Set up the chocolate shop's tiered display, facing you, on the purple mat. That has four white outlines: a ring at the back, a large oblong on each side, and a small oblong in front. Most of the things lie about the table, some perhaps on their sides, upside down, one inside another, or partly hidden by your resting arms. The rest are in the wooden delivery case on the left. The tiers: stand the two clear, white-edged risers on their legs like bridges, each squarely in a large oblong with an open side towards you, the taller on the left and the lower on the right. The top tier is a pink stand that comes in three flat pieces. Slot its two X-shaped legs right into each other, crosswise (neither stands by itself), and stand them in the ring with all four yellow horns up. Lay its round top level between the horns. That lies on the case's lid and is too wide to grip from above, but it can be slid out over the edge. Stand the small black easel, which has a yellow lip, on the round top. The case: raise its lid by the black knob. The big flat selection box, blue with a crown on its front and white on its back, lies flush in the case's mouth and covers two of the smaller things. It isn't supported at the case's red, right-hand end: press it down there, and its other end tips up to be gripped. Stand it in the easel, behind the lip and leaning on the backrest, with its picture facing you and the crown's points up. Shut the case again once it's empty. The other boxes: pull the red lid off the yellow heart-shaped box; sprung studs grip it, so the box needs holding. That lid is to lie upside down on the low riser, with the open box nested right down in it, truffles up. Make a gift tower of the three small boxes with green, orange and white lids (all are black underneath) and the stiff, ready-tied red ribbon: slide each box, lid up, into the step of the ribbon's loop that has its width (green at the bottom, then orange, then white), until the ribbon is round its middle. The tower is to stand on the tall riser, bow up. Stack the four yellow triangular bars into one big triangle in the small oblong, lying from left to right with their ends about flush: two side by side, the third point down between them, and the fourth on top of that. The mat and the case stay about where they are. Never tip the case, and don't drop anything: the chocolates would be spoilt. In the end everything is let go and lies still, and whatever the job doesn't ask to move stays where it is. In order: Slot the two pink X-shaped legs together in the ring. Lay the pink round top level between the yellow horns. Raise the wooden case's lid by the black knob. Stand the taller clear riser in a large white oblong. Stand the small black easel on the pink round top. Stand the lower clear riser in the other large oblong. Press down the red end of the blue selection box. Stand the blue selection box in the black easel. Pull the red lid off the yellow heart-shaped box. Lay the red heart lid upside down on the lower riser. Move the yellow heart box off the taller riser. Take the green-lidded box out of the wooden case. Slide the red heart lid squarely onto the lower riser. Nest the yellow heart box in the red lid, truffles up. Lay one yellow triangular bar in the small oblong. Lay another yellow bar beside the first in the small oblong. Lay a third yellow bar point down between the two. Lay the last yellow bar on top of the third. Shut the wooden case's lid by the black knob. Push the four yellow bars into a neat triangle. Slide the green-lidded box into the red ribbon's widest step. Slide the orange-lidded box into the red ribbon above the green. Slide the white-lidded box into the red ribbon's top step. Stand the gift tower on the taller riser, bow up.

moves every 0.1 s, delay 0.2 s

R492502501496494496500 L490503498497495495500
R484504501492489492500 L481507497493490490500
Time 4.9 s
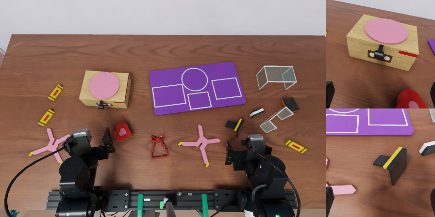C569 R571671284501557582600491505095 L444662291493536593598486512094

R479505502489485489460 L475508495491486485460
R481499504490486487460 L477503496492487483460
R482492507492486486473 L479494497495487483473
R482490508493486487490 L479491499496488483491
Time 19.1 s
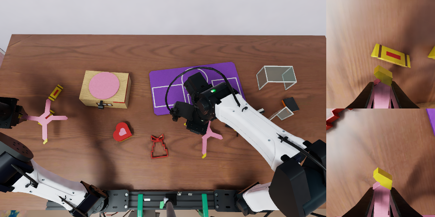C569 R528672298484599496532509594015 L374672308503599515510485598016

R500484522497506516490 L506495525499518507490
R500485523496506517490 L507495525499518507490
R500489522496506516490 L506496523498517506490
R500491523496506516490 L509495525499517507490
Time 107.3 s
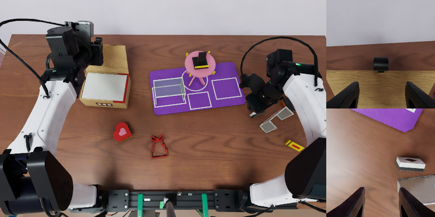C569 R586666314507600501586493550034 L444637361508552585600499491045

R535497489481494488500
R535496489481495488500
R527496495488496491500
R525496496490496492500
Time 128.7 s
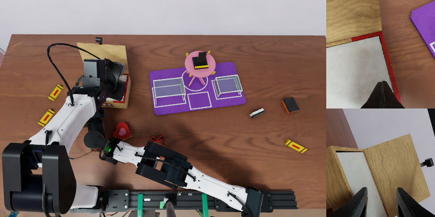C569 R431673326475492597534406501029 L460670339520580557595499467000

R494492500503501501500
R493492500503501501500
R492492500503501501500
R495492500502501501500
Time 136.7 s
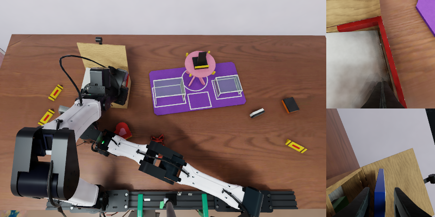C569 R424672334474489596534406498017 L460681339521579558594499467000

R501500499500500501492 L500505497
R501500499500501501492 L499505497
L500490497
L500475497
L500464499
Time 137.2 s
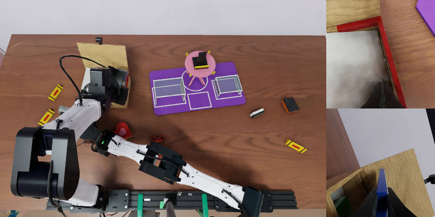C569 R423672334474489596533406498009 L460681339521579558594499467000

L499449504504500500500
L499435512509500500500
L499425520513500500500
L500429526517500500500
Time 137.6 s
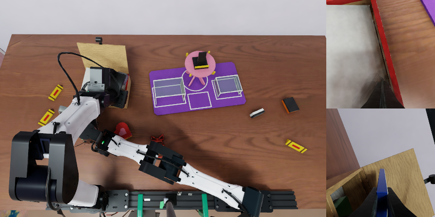C569 R423672334474489596534406498009 L460681332520587546594495467000

R499495500 L500440525517500499500
R498490501 L500453519514500499500
R498483500 L500457518513500499500
R497478499 L501457518513501499500
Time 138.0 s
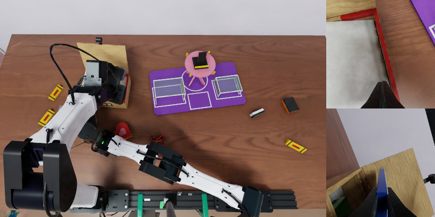C569 R423672334474488596534406498009 L460673334520586547595496468000

R497476499 L501457518513501499500
R498472498 L501461515512501500500
R498468498 L501473510508501500500
R497465497 L501489504504500500500
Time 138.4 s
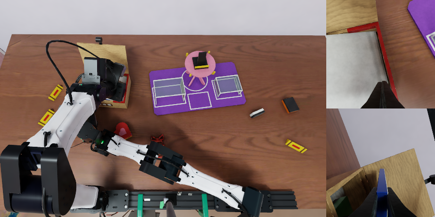C569 R423672334474490596533406498009 L460667336520583553594498467000

R497462497
R497459496
R497456496502499503492
R497455496502499503492
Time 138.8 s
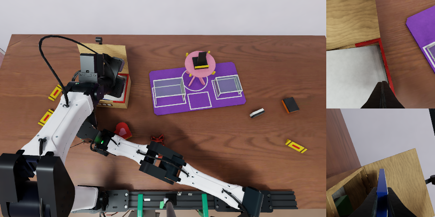C569 R423672334475491596531405499009 L460662338520580557594499467000

R497455495502499503492 L499502499
R497456495502499502492 L499502499
R496457495502499502492 L499503499
R496457495502499502492 L500503498
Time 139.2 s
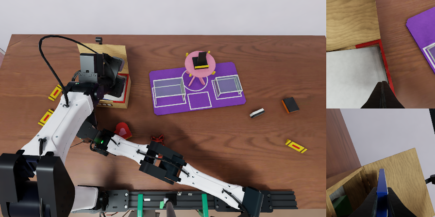C569 R423672334475491596532405500009 L460662339520579557594499467000

R496457495503499502492 L500503498
R496457495503499502492 L499503498
R497459495503499502492 L499503498
R497466496 L500503498
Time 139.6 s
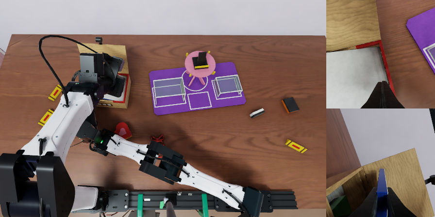C569 R423671334475491596532405500009 L460662339520579558595500467000

R498478497 L500502498
R499492499
R500504502
R501508503
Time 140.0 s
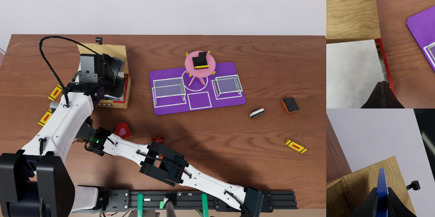C569 R422659333474488596535406498009 L460663338520580557595500467000

R502508503
R502507503
R501507503
R501505502
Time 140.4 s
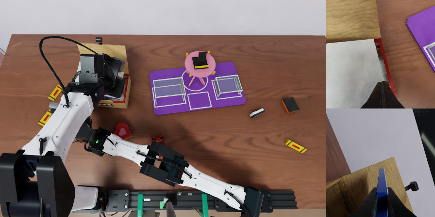C569 R422659332474488596534406498009 L460663338520580557595500467000

R500505501
R500505501
R500505501
R500504501
R500505501 L493488496500500498500
R500504501 L485476492501500497500
R500504501 L481464490503501496500
R500504501 L480455494507501495500
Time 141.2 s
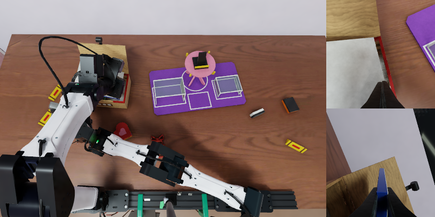C569 R422660332474488596534406498009 L459662337520580556595499468000

R500504501 L482451496508503494500
R500503500 L483449497508503493500
L483449497508503493533
R500497500 L484449497508504494533
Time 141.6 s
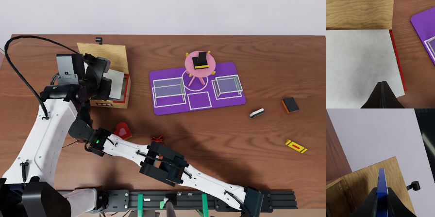C569 R422661332474489596534406498009 L451652331521579557596496471000

R500497501 L485449496509504494519
R500494500 L484449496509504494500
R500491500 L484449494509504494500
R500489500 L484449495509504494500
